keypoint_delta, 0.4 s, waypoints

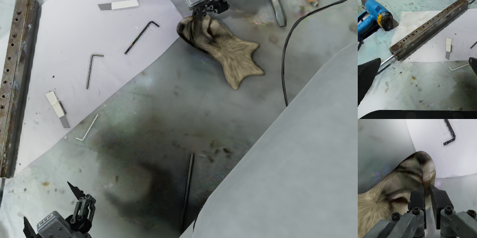R 40 1127 429, -33 94 -13, -50 -6 86, 9. L -252 963 0, -53 57 62, 77 2 64, 101. Camera 1209, 0 99 16, 100 0 0

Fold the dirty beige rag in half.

R575464462449478503454471484
